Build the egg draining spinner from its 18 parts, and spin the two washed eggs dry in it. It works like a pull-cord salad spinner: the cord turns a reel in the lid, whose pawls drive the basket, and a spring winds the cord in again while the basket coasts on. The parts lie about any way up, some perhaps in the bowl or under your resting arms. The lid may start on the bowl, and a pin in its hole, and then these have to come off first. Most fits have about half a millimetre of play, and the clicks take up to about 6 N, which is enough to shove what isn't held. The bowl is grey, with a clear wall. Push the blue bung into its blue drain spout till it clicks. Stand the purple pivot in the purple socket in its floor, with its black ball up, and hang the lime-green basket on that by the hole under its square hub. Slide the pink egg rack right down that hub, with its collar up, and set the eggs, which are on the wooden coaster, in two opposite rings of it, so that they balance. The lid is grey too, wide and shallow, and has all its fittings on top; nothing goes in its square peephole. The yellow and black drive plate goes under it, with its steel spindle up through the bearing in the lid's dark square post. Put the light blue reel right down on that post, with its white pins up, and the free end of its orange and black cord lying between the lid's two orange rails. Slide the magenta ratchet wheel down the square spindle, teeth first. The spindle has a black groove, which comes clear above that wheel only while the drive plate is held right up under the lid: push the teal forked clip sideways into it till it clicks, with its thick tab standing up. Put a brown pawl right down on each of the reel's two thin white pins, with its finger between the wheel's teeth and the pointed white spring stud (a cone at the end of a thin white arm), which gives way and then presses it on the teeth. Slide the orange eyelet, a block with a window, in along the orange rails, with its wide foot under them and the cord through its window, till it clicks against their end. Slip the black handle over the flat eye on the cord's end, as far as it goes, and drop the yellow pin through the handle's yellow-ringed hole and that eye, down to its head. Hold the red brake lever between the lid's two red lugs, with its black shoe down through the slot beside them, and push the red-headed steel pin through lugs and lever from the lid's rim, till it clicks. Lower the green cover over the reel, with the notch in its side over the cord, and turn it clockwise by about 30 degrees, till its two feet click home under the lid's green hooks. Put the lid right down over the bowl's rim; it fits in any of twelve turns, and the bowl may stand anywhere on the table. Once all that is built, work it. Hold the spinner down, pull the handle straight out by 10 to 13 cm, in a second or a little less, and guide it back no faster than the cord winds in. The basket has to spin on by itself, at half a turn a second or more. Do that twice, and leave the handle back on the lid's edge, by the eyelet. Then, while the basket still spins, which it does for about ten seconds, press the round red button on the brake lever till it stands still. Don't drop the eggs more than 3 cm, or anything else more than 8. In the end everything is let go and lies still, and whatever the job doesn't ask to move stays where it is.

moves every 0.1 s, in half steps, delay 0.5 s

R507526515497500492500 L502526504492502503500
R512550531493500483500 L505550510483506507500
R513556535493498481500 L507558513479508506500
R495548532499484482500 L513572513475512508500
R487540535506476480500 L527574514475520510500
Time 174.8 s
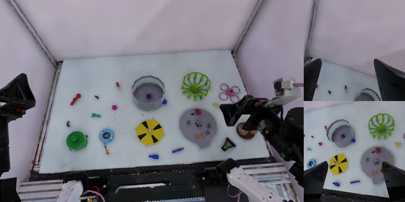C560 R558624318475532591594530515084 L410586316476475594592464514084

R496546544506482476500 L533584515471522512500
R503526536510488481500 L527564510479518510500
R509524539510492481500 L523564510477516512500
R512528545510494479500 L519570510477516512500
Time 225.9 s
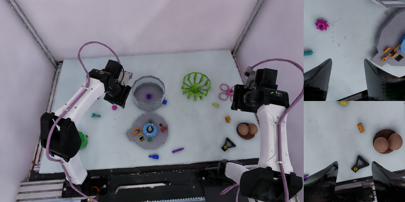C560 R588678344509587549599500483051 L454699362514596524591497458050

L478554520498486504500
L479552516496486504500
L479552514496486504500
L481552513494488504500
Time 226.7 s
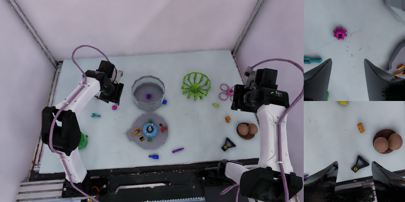C560 R588678344509587549599500483051 L446707369511596527596498471050

L488538503494492504500
L490536501494492504500
L490534501494494504500
L492534501494494504500
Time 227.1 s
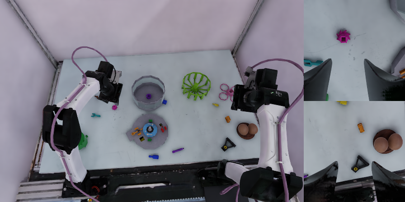C560 R588678344509587549599500483051 L444710370510596527597498474050

L492532501494494504500
L494522500496496504500
L496508500
hold
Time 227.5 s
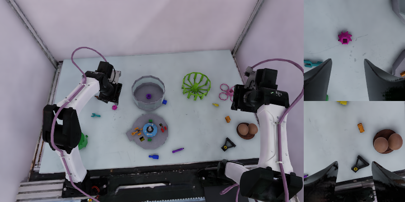C560 R588678344509587549599500483051 L444711370509596528597498475050

L500496502
L500496500
L500496500
L500496500
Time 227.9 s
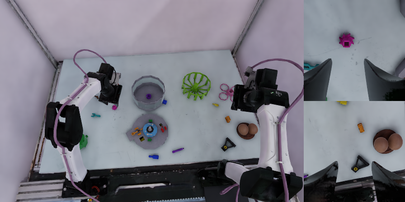C560 R588678344509587549599500483051 L443715370507597525597499478050

L500496500
L500496500
L500496500
L500496500
L500496500
L500496500
hold
L500496500
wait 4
L502510502
L502522506
L501532510
L499540512
L499538512
L499544510
L501546508
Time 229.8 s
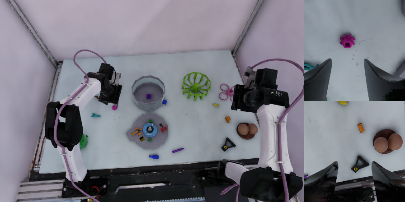C560 R588678344509587549599500483051 L442715371507597525598499478050

L502544506
L502544504
L500542502
L500542502
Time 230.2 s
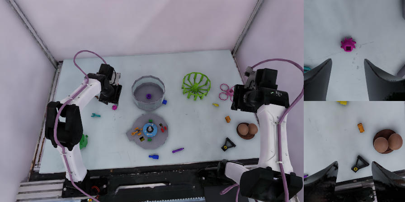C560 R588678344509587549599500483051 L442717372507596527598499478050

L500544502
L500540502
L500536500
L500530500
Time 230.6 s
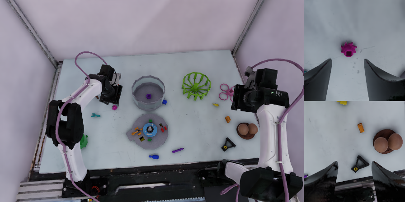C560 R588678344509587549599500483051 L442719373507596527598499479050

L500528500
L500526498
L500516498
L500504500
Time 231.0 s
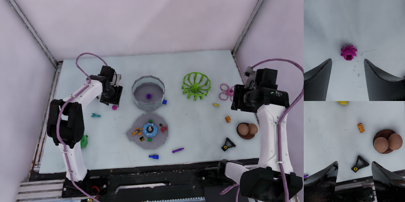C560 R588678344509587549599500483051 L442722373507596527598499479050

hold
L500496502
L500496502
L500496502
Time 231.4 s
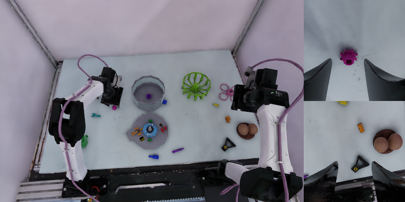C560 R588678344509587549599500483051 L442725373506597525598499478050

L500496502
L500496502
L500496502
L500496500
L502496502
hold
hold
L500496502
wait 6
L500498500500500500460
L500500498500500500460
L500502498500500500468
L500502498500500500492
L500502498500500500493
L500502498500500500493
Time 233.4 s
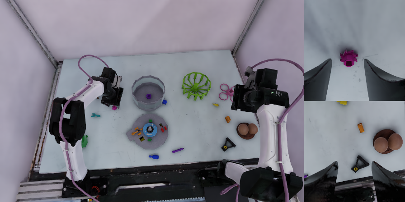C560 R588678344509587549599500483051 L442725373506597525598499478045

L500492498
L500482498
L506462495500502500490
L513442491500504500490
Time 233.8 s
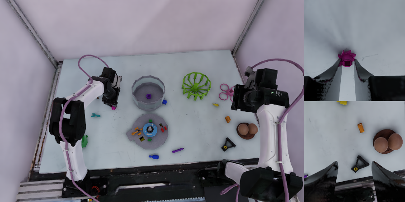C560 R588678344509587549599500483051 L442725373506597525598499478016

L536436475500514500490
L554436458500524500490
L566446451500530500490
L577454442500534500490
L573462438498534502490
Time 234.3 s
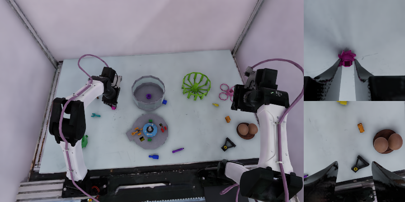C560 R588678344509587549599500483051 L442724373506597525598499478016

L574468430496536502490
L553478442494528502490
L553478442494528500490
L555476440494530500490
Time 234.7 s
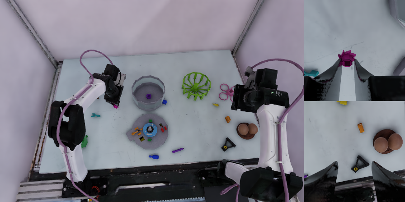C560 R588678344509587549599500483051 L449716371509596526595500469016

L568472431494534500490
L559474441496528500490
L559470441496530498490
L557468442496530498490
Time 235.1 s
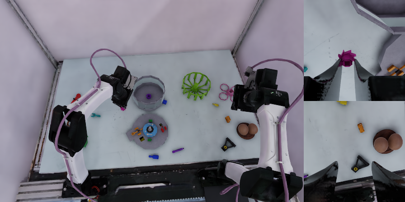C560 R588678344509587549599500483051 L459711364512596526589501455016

L567464437496534498490
L558466449498528498490
L562462449498528496490
L558460449498528498490
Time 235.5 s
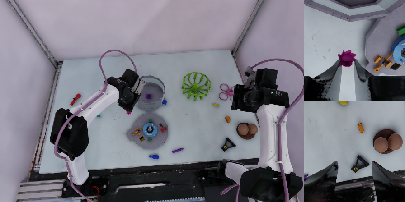C560 R588678344509587549599500483051 L468708357514596523582501443016

L569456441498534498490
L558464449498528498490
L552470448496528498490
L542478451496524500490
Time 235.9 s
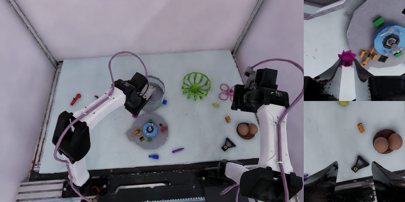C560 R588678344509587549599500483051 L476706351517597520574501433016

L544476453496524500490
L546478456496524500490
L535496463496520500490
L522514472494514502490
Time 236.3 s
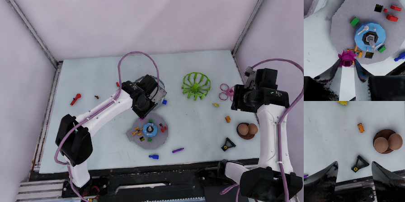C560 R588678344509587549599500483051 L486701345520596518564501423016

L514528475492510501490
L512528477492508501490
L510534479492508501490
L511534483494506502490
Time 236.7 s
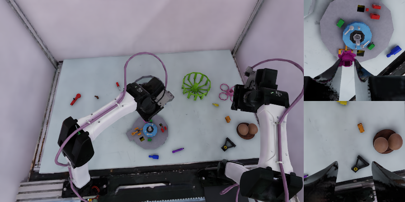C560 R588678344509587549599500483051 L492697341523596517556502417016

L513538485494506502490
L513538485496506500490
L513538487496506500490
L511534487496506500490
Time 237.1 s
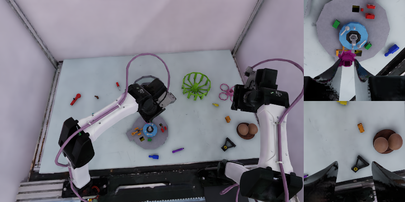C560 R588678344509587549599500483051 L493697339523596516554501416016

L513522489496506500490
L513518489496506500490
L511518487496504500490
L511518487496504500490
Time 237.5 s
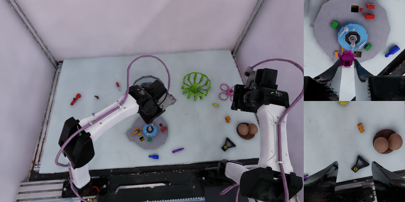C560 R588678344509587549599500483051 L493700339523596516553501415016

L509518489496504502490
L505514490
L502510496
hold
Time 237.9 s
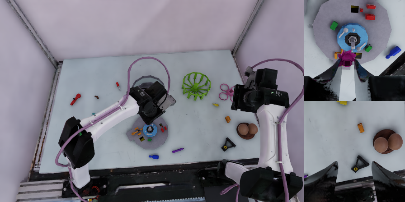C560 R588678344509587549599500483051 L493701339523596516553501415016

hold
hold
L498502500500502498490
L494508502498506498490
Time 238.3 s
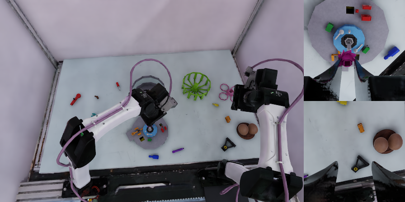C560 R588678344509587549599500483051 L494703337523596514552500414016

L494510500498508496490
L496508502500508496490
L498506506502506496490
L497502508504502496490
L497496510
L497492510
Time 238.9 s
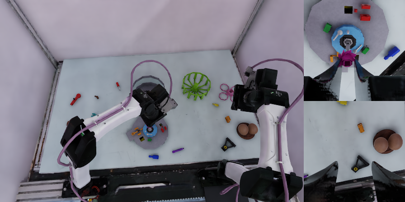C560 R588678344509587549599500483051 L494705336523597512550499413016

L497488510
L497488510
L497488508
L498488506
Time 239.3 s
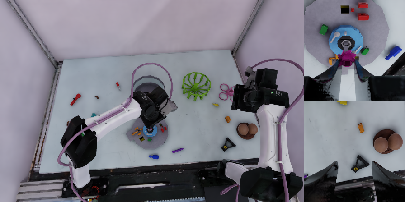C560 R588678344509587549599500483051 L494707336524597511547498412016

L498488504
L498488504
L500490502
L500492502
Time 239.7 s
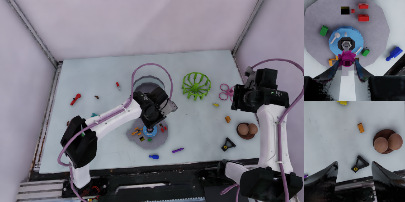C560 R588678344509587549599500483051 L495708336524596511547499412016

L500496500
hold
hold
hold
L500502500
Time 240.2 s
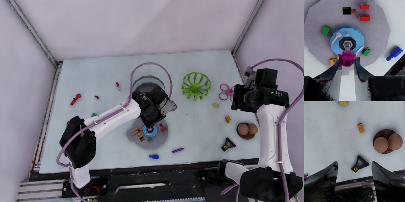C560 R588678344509587549599500483051 L494707336525596512547499412016

L500506500
L500508500
L500510500
L498512500
L498514498
L498514498
L498514500
L498514500
L498514500
